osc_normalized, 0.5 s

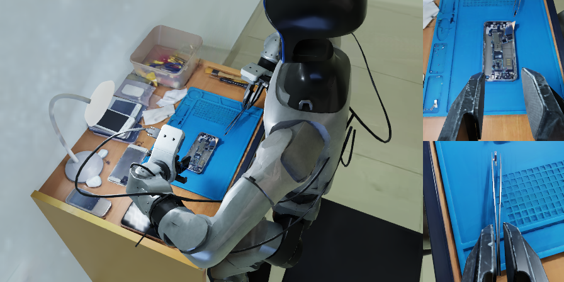R 127 -205 36, 28 63 -73, 91 -40 0, 6. L 229 43 103, -15 -80 -58, -98 17 1, 28. Camera 31 527 859, 15 -58 -80, -97 -26 0

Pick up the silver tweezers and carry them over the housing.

[-0.001, 0.016, -0.056, -0.007, 0.004, 0.014, 0.88, 0.000, 0.000, 0.000, 0.000, 0.000, 0.000, 0.34]
